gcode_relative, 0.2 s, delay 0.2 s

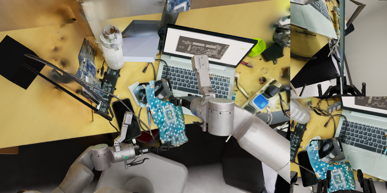R 410 -38 189, 32 34 -89, 39 -90 -20, 57. L 260 -46 45, 48 -86 -15, -26 -31 91, 5. Camera 189 24 1000, 23 7 -97, 30 -96 0

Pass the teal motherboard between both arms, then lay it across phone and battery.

T1 G91 G1 X5.4 Y2.2 Z-4.5 A-0.2 B-0.2 C-0.9 S58.0
T2 G91 G1 X-4.6 Y9.8 Z2.5 A-2.5 B3.1 C-0.1 S0.0
